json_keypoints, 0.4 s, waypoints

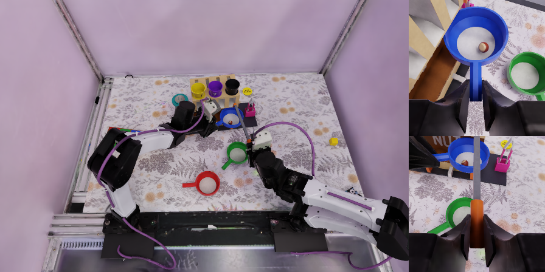R 240 -141 170, 93 22 -28, 25 -96 10, 18. L 367 -13 121, 47 -79 -41, -86 -51 0, 16. Camera -180 15 967, 50 2 -86, 0 -100 -2
{"right": {"points": [128.3, -166.8, 204.2, 235.6, -122.5, 168.4, 245.2, -158.9, 172.1]}, "left": {"points": [310.9, 81.7, 170.2, 351.3, -21.7, 121.3, 382.2, -3.3, 121.1]}}

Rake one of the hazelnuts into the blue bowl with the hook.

{"right": {"points": [124.6, -187.2, 197.8, 234.0, -150.3, 163.8, 239.4, -169.4, 166.4]}, "left": {"points": [287.5, 93.1, 167.0, 337.2, -6.0, 119.9, 354.2, 4.5, 119.9]}}
